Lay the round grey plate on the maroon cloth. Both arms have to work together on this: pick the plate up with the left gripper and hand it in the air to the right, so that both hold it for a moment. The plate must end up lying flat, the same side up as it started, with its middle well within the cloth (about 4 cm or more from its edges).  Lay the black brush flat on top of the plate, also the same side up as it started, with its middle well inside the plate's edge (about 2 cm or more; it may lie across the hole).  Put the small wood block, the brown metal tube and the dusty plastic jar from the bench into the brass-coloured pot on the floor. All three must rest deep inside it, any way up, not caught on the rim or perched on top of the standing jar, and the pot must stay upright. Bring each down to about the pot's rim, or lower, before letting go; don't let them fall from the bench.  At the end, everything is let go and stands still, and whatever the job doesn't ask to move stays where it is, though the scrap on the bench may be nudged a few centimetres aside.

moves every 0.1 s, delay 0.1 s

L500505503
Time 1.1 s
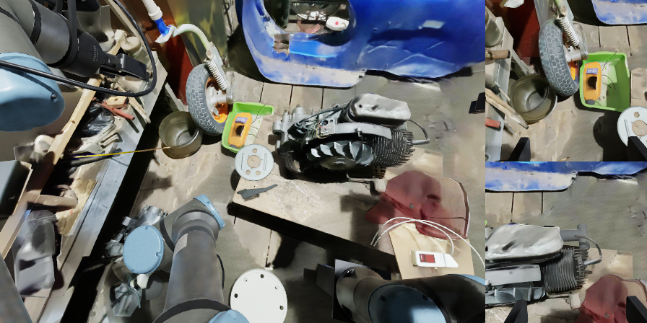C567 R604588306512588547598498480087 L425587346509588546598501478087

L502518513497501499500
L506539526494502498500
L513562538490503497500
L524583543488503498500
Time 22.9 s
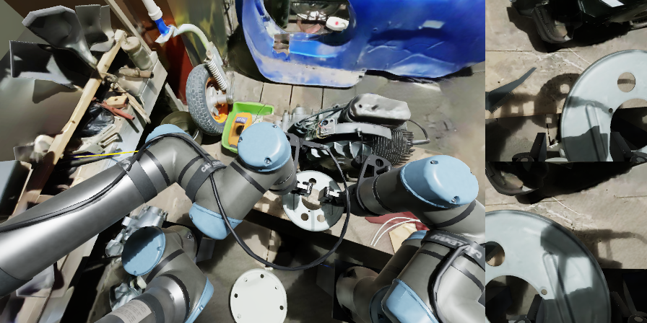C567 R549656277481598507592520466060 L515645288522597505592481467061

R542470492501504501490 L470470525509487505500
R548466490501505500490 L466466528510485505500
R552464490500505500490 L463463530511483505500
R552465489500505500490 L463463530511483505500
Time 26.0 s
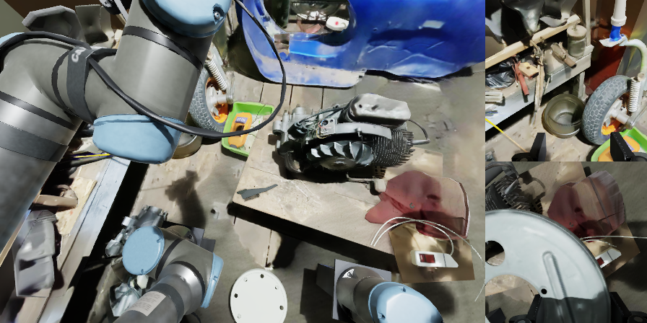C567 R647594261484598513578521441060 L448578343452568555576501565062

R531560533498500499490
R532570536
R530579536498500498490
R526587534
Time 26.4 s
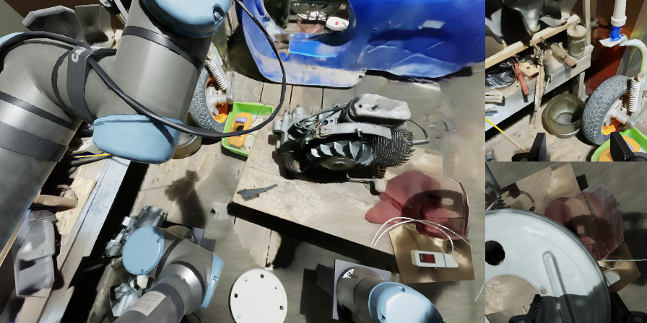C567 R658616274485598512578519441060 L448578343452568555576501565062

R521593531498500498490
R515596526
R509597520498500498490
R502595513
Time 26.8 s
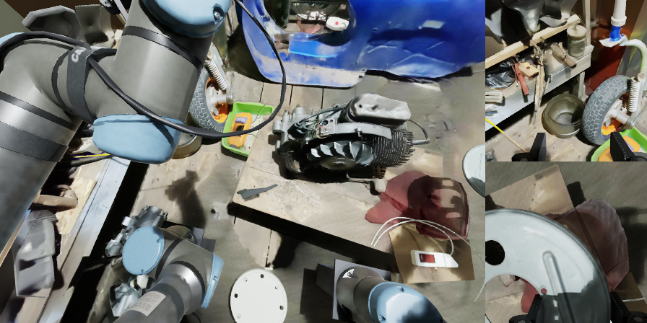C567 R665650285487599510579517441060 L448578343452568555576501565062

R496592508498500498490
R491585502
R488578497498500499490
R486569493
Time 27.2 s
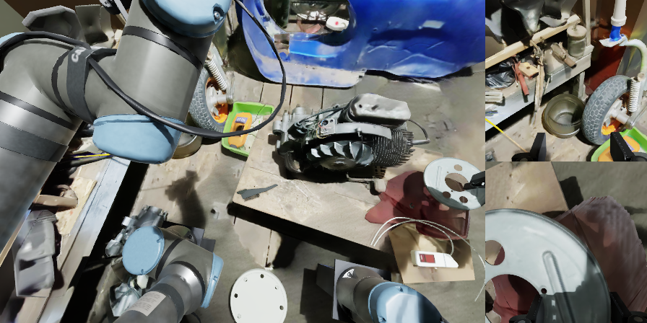C567 R664683288489599509579514440060 L448578343452568555576501565062

R485559491498500499490
R485548489
R486538489499500498490
R489528491
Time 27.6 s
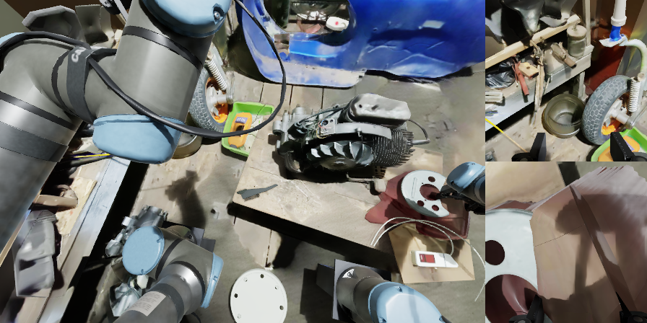C567 R659703285490599507579512440060 L448578343452568555576501565062

R493517494
R497508497
R499502498
hold
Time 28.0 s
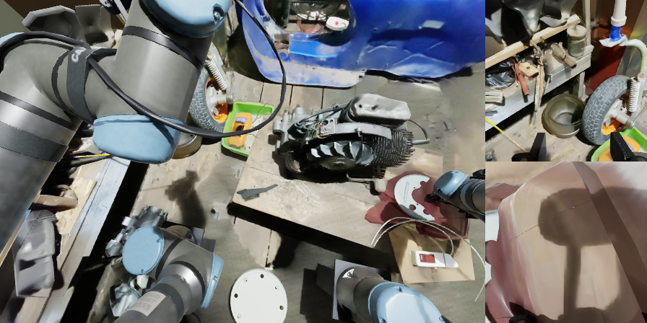C567 R657709284491599507579512440060 L448578343452568555576501565062

hold
hold
R500501499499500500514
R500501499500500500514
R500500500500500500514
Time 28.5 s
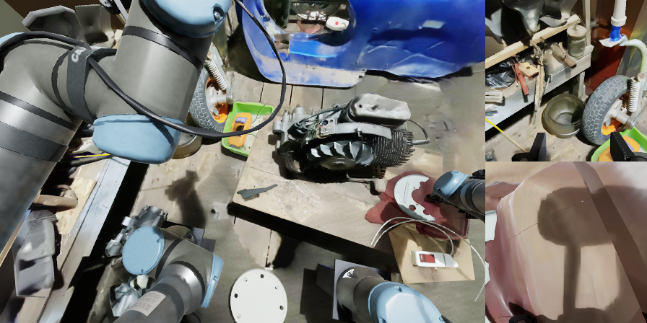C567 R657709283491599507579511440064 L448578343452568555576501565062

R500500501500500500506
R500488499
R502474499
R487462499500502500500
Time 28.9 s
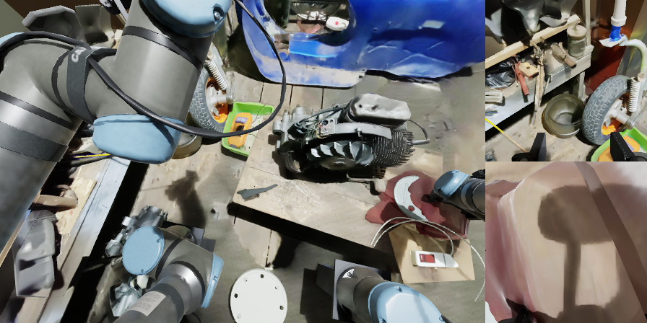C567 R656707283491599506579511440074 L448578343452568555576501565062

R471460499500504499500
R454462499499506499500
R451465499499506499500
R448467499499507499474
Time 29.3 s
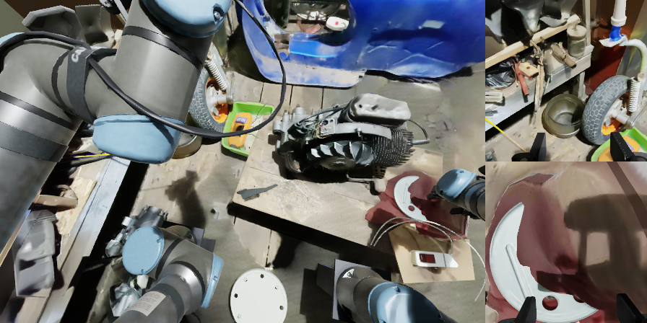C567 R645693283492599506576510436074 L448578343452568555576501565062

R448467499499507499474
R448467499499507499475
R448467499499506499491
R448467499499506499500
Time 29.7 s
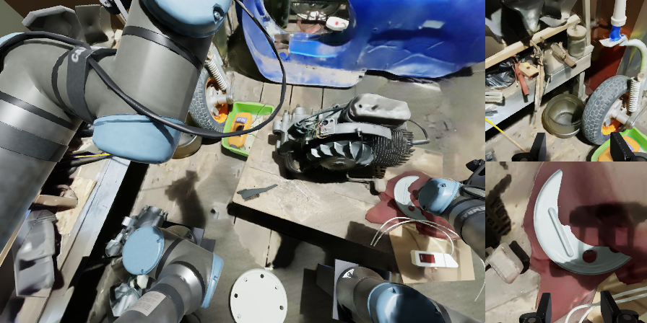C567 R626681282493600505570508429048 L448578343452568555576501565062

R448467500499506499500
R448468499499507499500
R447468499499507499500
R448467499499507499500
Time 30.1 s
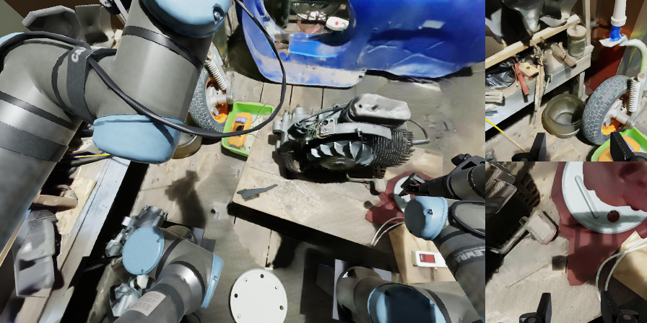C567 R607669282495600504564506424048 L448578343452568555576501565062

R448467499499506499500
R448466500499506499500
R448467500499506499500
R448466501499507499500
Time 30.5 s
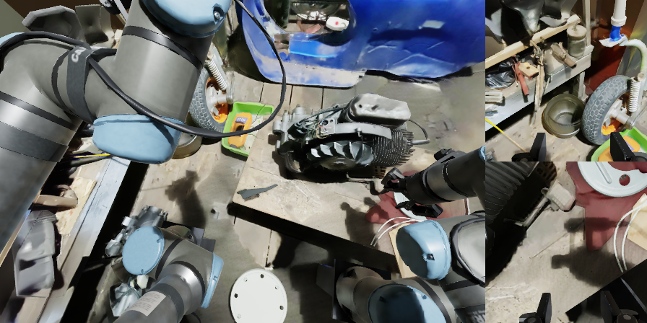C567 R588657282497600503558504419048 L448578343452568555576501565062

R448466500500507499500
R447466500500506499500
R447467499499506499500
R447467500499506499500
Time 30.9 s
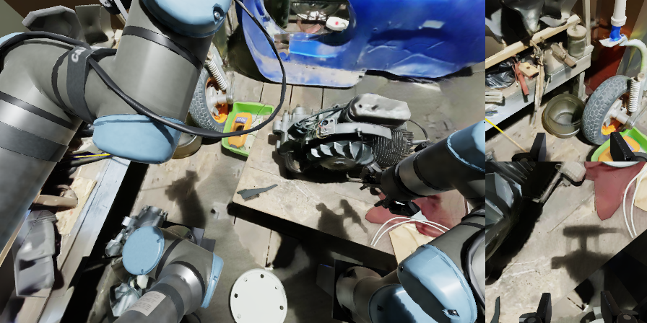C567 R568645282498600502551503414048 L448578343452568555576501565062

R448467500499507500500
R448467500499507500500
R448467499499507499500
R454472499499505499500
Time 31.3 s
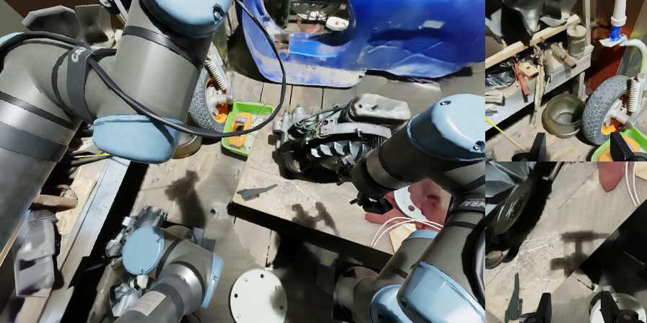C567 R549633282499600501543501410048 L448578343452568555576501565062

R461476500499504499500
R479487500
R491494499
hold
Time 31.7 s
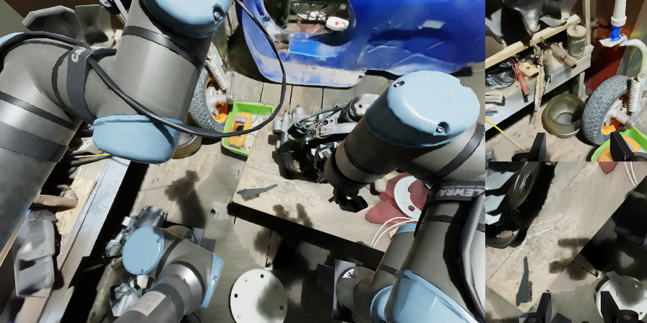C567 R537625281500600499539500408048 L448578343452568555576501565062

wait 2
R497502502
R489508507500501500500
R478517515500502500500
R468529523500503500500
R461539528500504500500
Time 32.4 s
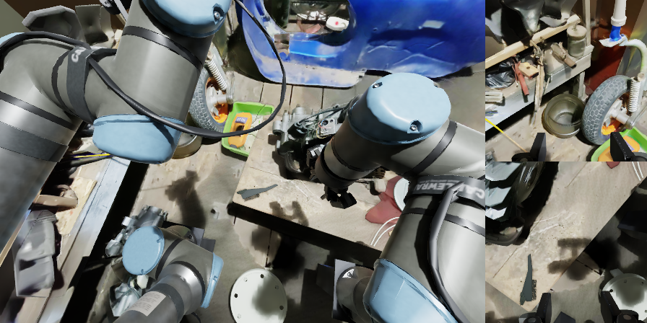C567 R532629285500600500537500407048 L448578343452568555576501565062

R456550531500505500500
R454559531500505500500
R454568530500506499500
R457575527500506499500
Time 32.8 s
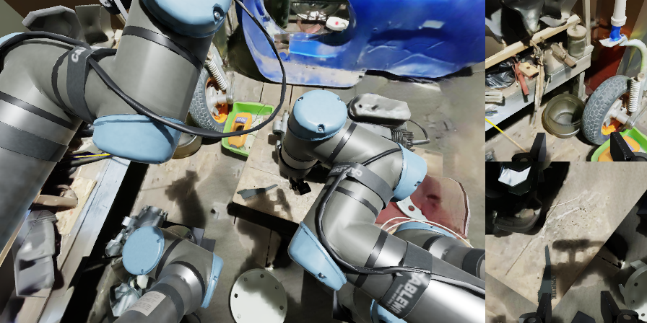C567 R516647296499600500532500405048 L448578343452568555576501565062

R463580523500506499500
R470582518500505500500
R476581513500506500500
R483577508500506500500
